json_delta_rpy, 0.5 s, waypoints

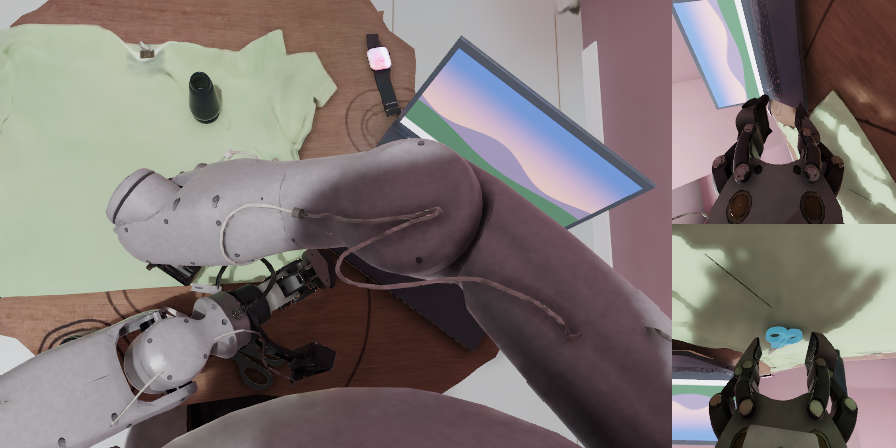R 387 16 21, 30 -28 -91, 69 72 0, 64. L 237 -102 94, 31 -86 -41, -14 38 -91, 33. Camera 177 21 831, 16 -21 -96, -19 -96 18

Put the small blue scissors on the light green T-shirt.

{"right": {"position": {"x": 0.4, "y": 0.3, "z": 16.5}, "grip": 0.58}, "left": {"grip": 0.27}}
